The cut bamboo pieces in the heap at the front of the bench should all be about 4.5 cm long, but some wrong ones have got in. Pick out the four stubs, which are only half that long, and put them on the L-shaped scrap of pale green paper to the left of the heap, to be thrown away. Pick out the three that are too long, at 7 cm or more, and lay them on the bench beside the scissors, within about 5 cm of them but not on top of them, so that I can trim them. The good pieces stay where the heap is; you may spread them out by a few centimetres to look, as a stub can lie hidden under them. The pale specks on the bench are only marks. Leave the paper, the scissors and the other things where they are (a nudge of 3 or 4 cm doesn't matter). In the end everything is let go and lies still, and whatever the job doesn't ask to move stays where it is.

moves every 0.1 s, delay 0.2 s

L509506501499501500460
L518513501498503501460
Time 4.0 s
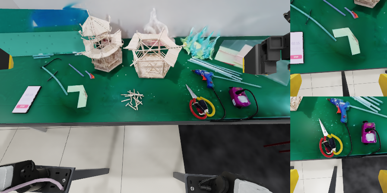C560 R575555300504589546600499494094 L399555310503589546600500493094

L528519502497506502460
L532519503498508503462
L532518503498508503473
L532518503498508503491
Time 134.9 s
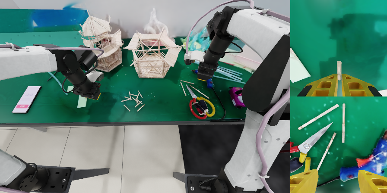C560 R564609341496600503534499594046 L438620319501600501597499474003

L462509495499512503500
L460510495498511503500
L466515496499510502500
L472520496500509502500
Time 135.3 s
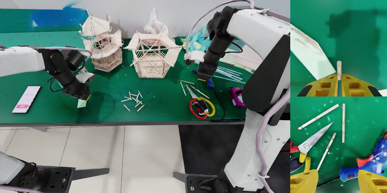C560 R564609341496600503534499594046 L427622319500600499595499468003

L480522493499507502500
L485522492498505502500
L491520492498504501500
L492520491497502501500
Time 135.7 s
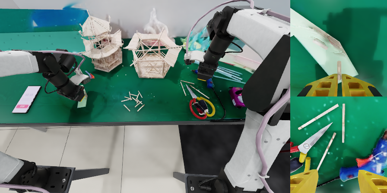C560 R564609341496600503534499594046 L419625321500600501593500462003

L493518490496502502500
L494516490496501502500
L494515490496501501500
L494514490496501501500
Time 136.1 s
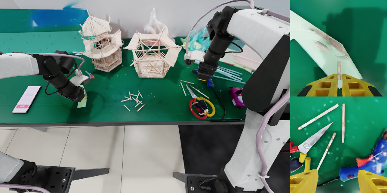C560 R564609341496600503534499594046 L419627321500600502592501460003

L494514490496501501500
L495514490496501501500
L496511492496500501500
L497506496
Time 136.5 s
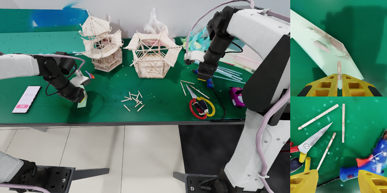C560 R564609341496600503534499594046 L418628320500600501592500460003

L498502499499500501515
L499501499500500501515
L500501499500500500509
hold
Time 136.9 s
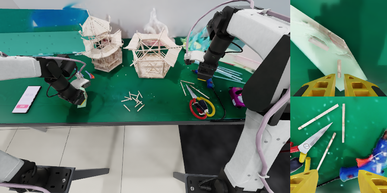C560 R564609341496600503534499594046 L417630319499600498592500460013

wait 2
L501489504504500499500
L502478508508500499500
L502465512513500498500
L503452515517500497500
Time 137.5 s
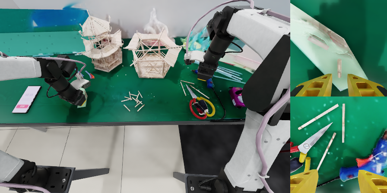C560 R564609341496600503534499594046 L417630318499600498592500460017

L516461509513502498500
L530475503507504499500
L541487498502505500500
L548488497501505500500
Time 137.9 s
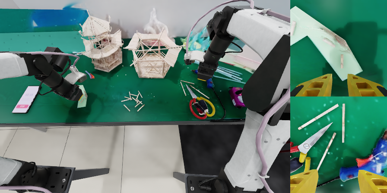C560 R564609341496600503534499594046 L419621321501599511591504459017

L548488500501504500500
L547490500500504500500
L547491499499504500500
L547491499499504500500
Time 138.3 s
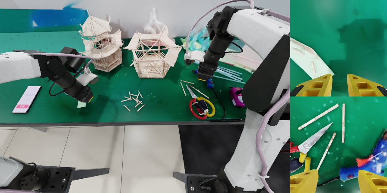C560 R564609341496600503534499594046 L433620319501600510587504451017

L534491502
L534491501501502499500
L538491499500503500500
L548491498500505500500
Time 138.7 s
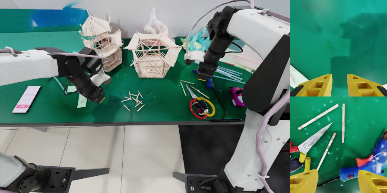C560 R564609341496600503534499594046 L445619318501600507584503445017

L537492499500503499500
L535492499500502499500
L538492498499503500500
L549492497499505499500
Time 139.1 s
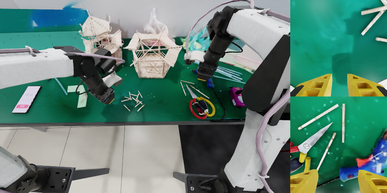C560 R564609341496600503534499594046 L456619316500600505580503440017

L538493497500504499500
L537492497500503499500
L539491496499503499500
L548492495499505499500
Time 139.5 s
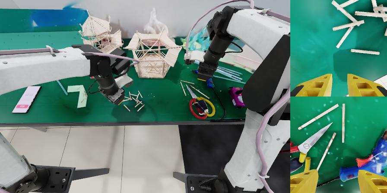C560 R564609341496600503534499594046 L467619315499600503577503436017

L538493495499504498500
L532500496499503498500
L526503496499502499500
L526506495499502499500
